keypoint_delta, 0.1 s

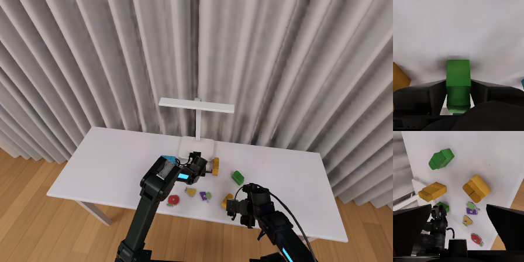R 207 814 313, -15 78 61, -9 61 -79, 80. L 7 959 548, 8 76 64, -99 1 11, 29. Camera 983, 0 76 65, 100 -1 0

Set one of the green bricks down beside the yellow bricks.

R500500500500497504499503496 L500501500480499504518500499
